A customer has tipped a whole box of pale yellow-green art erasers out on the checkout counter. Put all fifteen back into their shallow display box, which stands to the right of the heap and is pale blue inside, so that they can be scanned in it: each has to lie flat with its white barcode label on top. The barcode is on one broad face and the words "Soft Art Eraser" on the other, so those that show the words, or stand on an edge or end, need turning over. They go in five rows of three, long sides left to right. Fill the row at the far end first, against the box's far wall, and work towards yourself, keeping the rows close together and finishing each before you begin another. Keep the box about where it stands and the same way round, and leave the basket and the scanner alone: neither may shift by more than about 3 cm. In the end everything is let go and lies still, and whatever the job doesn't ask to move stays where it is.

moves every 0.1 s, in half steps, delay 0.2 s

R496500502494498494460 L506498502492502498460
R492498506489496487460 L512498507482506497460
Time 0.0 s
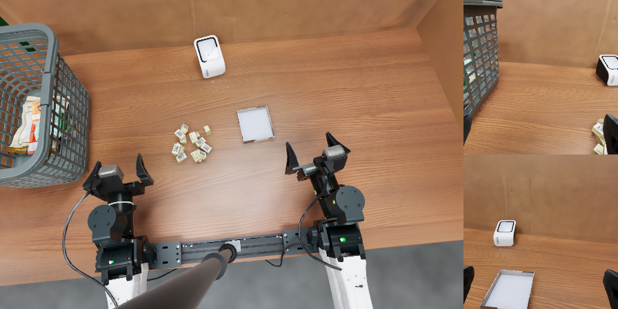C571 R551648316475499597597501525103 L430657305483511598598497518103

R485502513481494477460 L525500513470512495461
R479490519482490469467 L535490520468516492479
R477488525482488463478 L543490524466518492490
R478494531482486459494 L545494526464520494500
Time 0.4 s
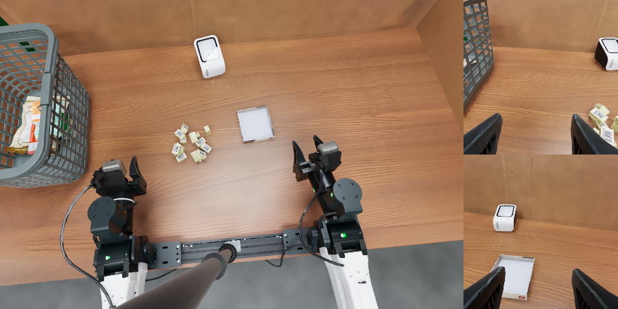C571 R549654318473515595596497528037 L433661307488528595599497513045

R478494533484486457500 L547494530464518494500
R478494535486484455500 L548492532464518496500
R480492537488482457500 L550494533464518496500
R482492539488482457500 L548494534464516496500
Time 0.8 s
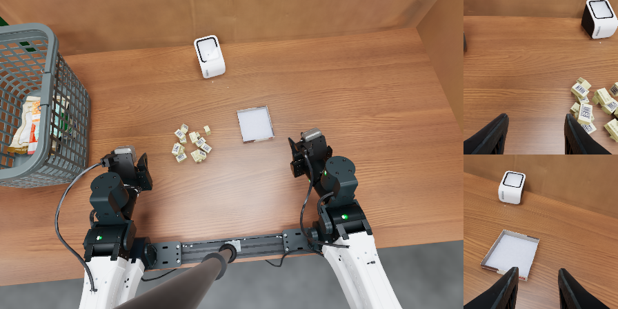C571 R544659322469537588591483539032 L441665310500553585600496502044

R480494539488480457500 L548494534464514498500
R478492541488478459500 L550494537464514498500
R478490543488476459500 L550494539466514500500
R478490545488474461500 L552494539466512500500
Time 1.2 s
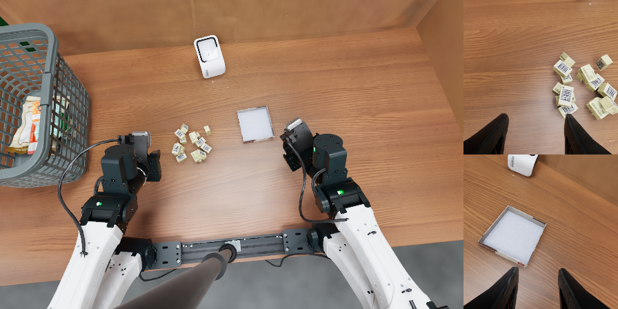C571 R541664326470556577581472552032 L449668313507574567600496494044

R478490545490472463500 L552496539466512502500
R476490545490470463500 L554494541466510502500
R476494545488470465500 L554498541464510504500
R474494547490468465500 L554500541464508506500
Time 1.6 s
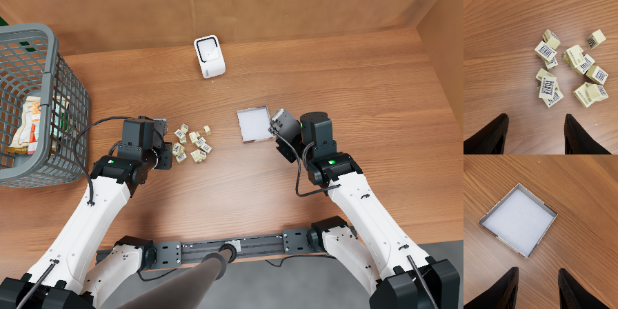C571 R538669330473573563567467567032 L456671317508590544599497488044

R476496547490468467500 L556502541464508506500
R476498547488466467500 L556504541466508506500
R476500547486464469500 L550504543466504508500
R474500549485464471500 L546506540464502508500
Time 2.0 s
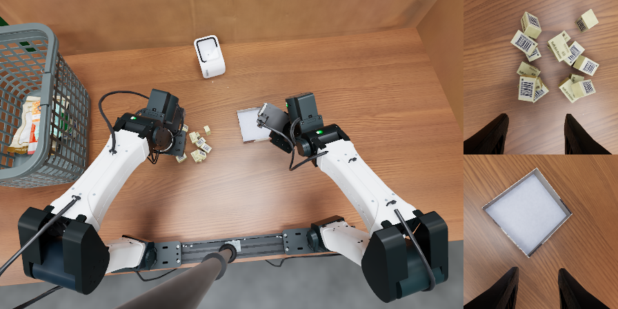C571 R535673334478586547549468581032 L464674321504598518599499483044

R472502549485462473500 L534498532474500505500
R472504549485462475500 L527492523484498501500
R472504549485460475500 L519488513
R474506547485460477500 L517490513
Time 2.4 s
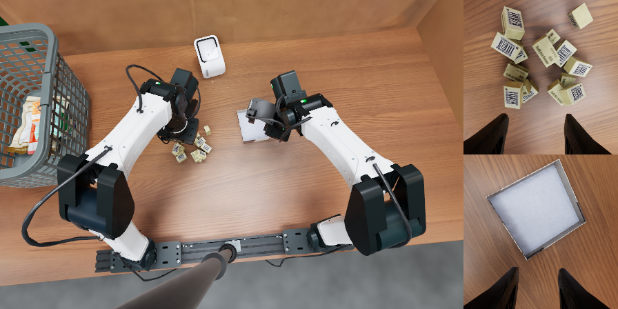C571 R532676339485594529530476593032 L468675325498600498598501482044

R474506547485462479500 L514496509
R478508543487464483500 L514498507
R480506539491470488500 L514498507
R482504533493472490500 L514498507
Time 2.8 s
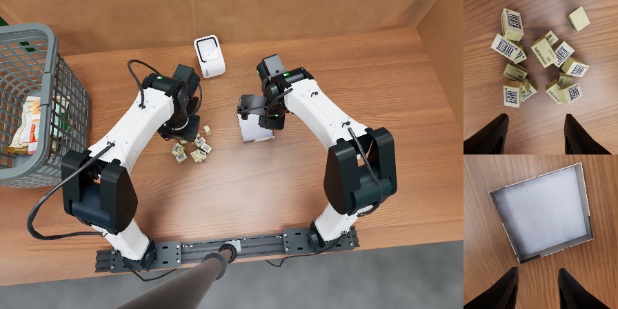C571 R529679343492599513511488599032 L469674326498600499598501482044

R483502529493474490500 L510498504
R483502529490476492500 L506498502
R485504529490478492500
R487498525494478494500
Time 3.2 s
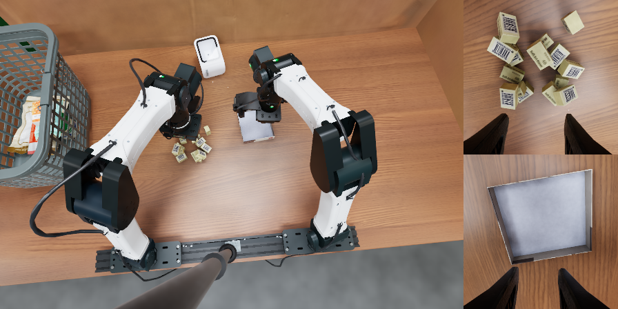C571 R528681346497600504499496600032 L470674326500600498598500483044

R487494521496478494500
R489490517500482496500
R489494517502488498500
R493498512502492498500
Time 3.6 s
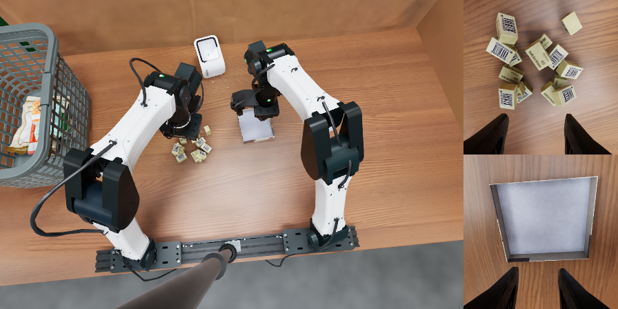C571 R526680348499600499490501600032 L470674326500600498598500483044

R493500512502494500500
R493500512502494500500
R493500512
R494500508
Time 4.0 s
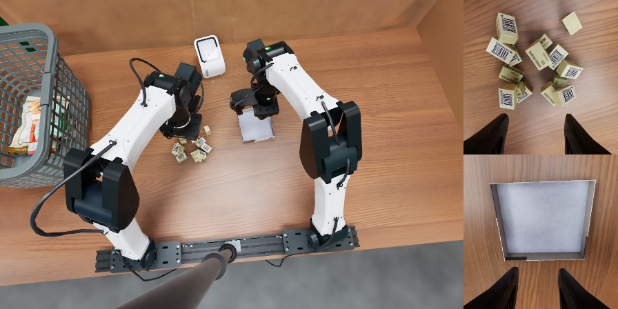C571 R526680348499600499488501599032 L470673326500600498598500483044

R496500504
hold
hold
hold
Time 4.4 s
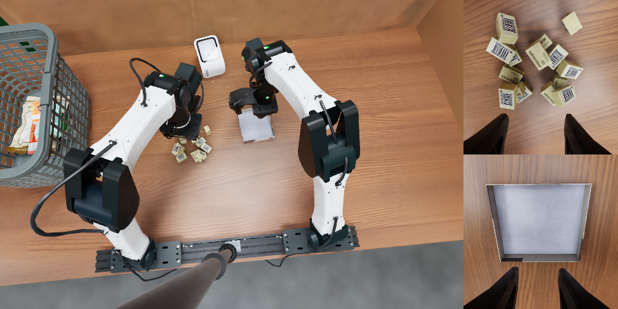C571 R526680349499600499486501599032 L470673326500600498598500483044

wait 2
R522492499502500500500 L498512496498510502500
R546486498504500500500 L497526490496518502500
R572492498502502500500 L496530494496528502500
R594494499500506500500 L496530496496536502500
R602492505 L498530502498540502500
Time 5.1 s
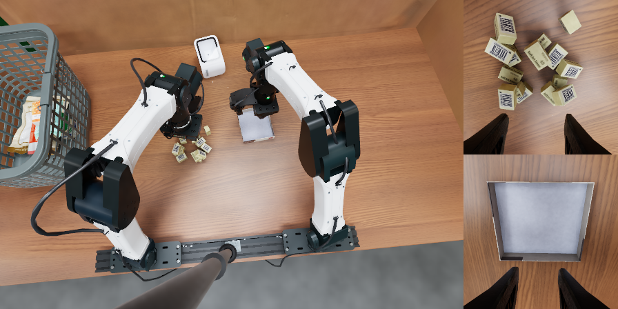C571 R529681348500600497485503599032 L470675326500600498598500478044

R572488502 L496524500498532502500
R570484501504500500500 L496524500500532502500
R576480504506502500500 L498524502500534502500
R586480506506504502500 L498526502500536502500
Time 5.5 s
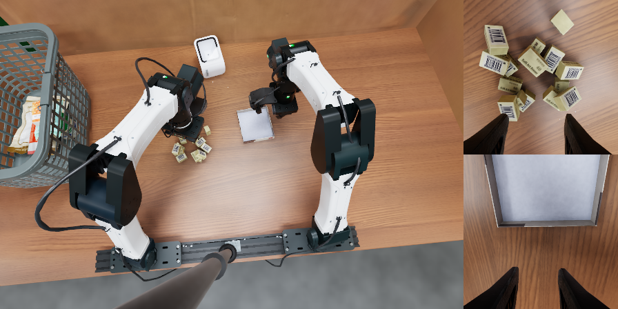C571 R542683350501600496488504599032 L471677328500600498593499464044

R572480504506504502500 L496526500498532502500
R546480500506496502500 L496528504500540502500
R528480495506490500500 L498530508502548502500
R520480495506492500500 L498532510502556502500
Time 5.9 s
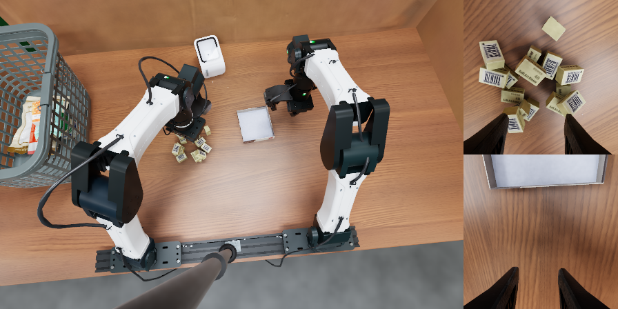C571 R553683351501600496490504599032 L471678330500600500587500450044

R518480495506496500500 L498536510502560504500
R516480495506500502500 L496536510502560504500
R514480495506502502500 L496532508502556506500
R514480495506502500500 L492528502500548506500
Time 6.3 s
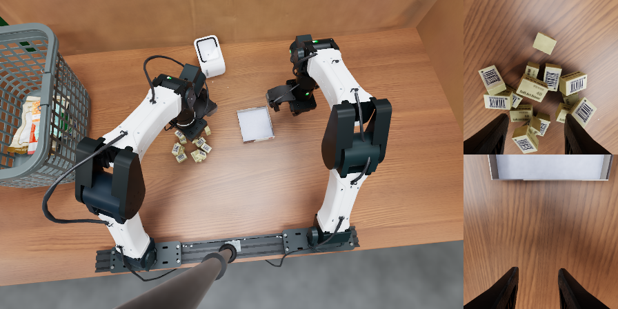C571 R553683352501600496485504599032 L473682334502600503571501430044

R512480495506504500500 L492526502502542506500
R510484497506502500500 L494528502502540504500
R506492496 L492528502502540504500
R502500496 L490528496500532504500
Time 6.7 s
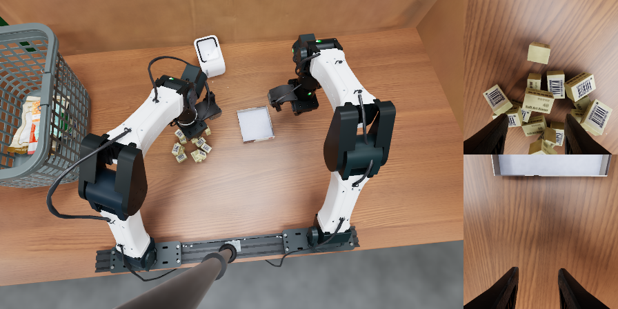C571 R555680351500600499485501599032 L473684336502600506555504417044

L490526492498526506500
L489524489498522506500
L488522491498516504500
L489520489498510504500
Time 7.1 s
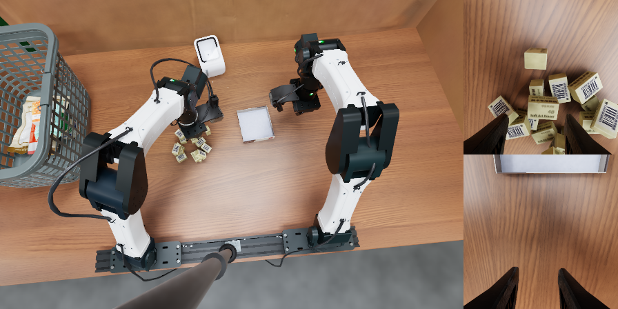C571 R555680351500600499485501599032 L473685337502600507544505410044

L489518489498506504500
L489516489498504504500
L490516492
L490514492
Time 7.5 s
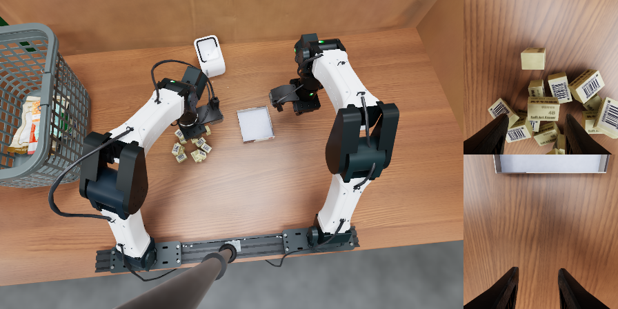C571 R555680351500600499485501599032 L473686337502600507541505409044

L492510494
L494506496
L496502500
hold
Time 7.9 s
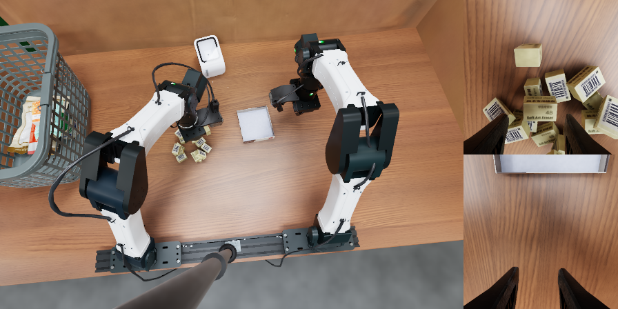C571 R555680351500600499485501599032 L472688335500600506540505408044

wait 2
L498508500498500500500
L496516500496500500500
L496522498494502502500
L494526496492502502500
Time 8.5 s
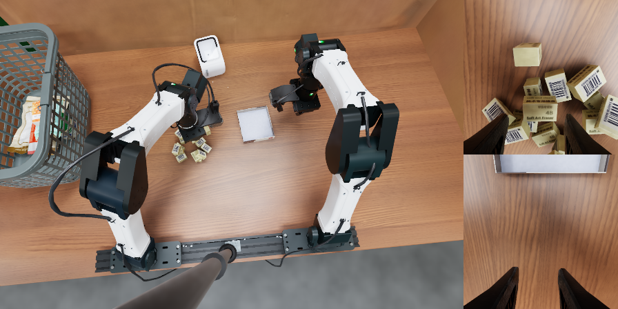C571 R555680351500600499485501599032 L472688336500600506539505408044

L494524496494500502500
L494520496494500502500
L494520496494498502500
L494520496494498502500
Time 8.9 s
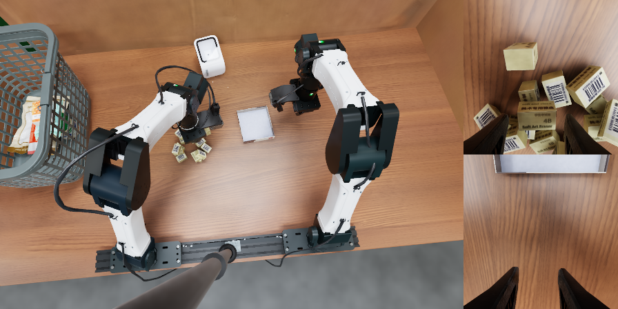C571 R555680351500600499485501599032 L472691335499600503538503407044

L494514498
L496508500
L496506500
L496504500
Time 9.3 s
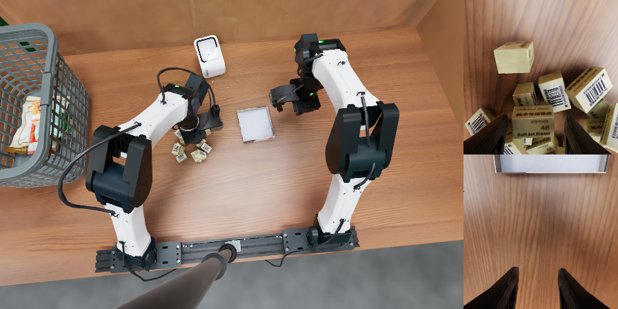C571 R555680351500600499485501599032 L472693334499600501538502407044

L496504500
L496504500
L496504500
L496502500
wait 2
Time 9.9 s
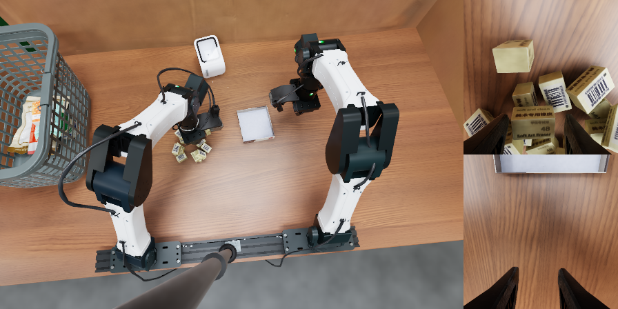C571 R555680351500600499485501599032 L471694334498600500538501408044

hold
hold
L500500500500500500480
L500500500500500500480
L500500500500500500490
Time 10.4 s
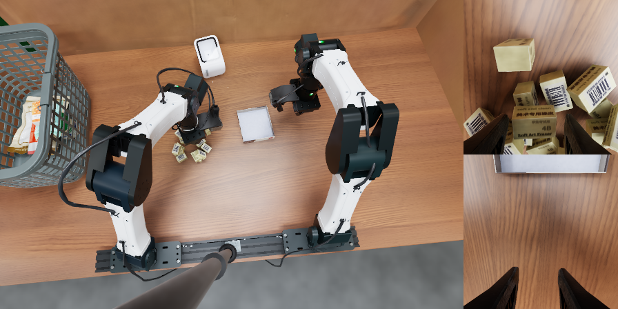C571 R555680351500600499485501599032 L471694334498600500538501408034

L500500500500500500493
L500500500500500500493
L500500500500500500494
L504470506504500498504
L505442514510500497500
L507428520514500495500
R500498498502506508500 L511412525517494487500
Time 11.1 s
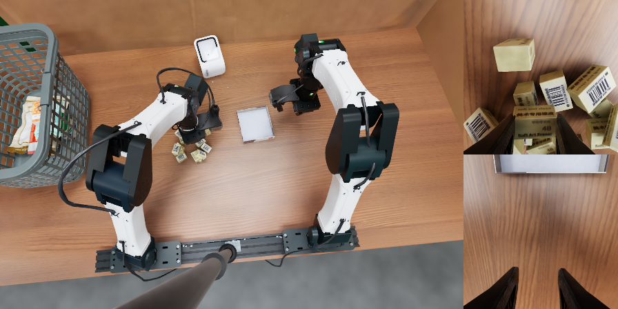C571 R555680351500600499485501599032 L471694333498600499538500408031

R500494496503510514500 L511402521515490481500
R483488489509514526500 L514422509512480469500
R465482486512516537500 L520448499510474460490
R445478481514516545526 L526462491508470454504
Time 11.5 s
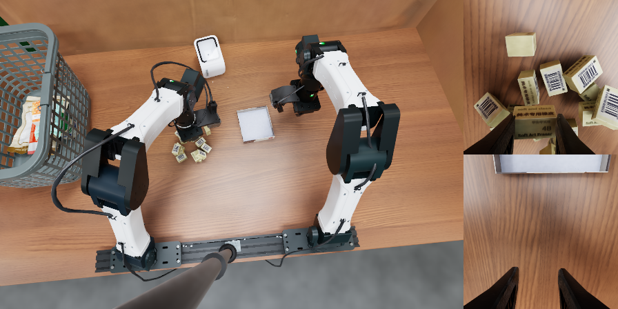C571 R555681350497600501488498599032 L470686334503600501542500409031

R435478479513516551526 L533468488504470452500
R423480474513512553513 L537462490506468450500
R413478472513510555500 L538454492509468448500
R413476470513508557500 L538450492507468448500
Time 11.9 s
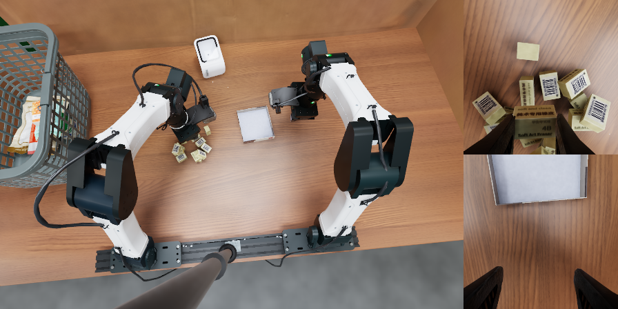C571 R548678348478597513495486599057 L472685334522597506555493417031

R417476468513508559500 L538450492507468446500
R417476468511506561500 L538452492505468446500
R418476466509504561500 L537452490503470446500
R418474464509500561500 L537450490503472444500
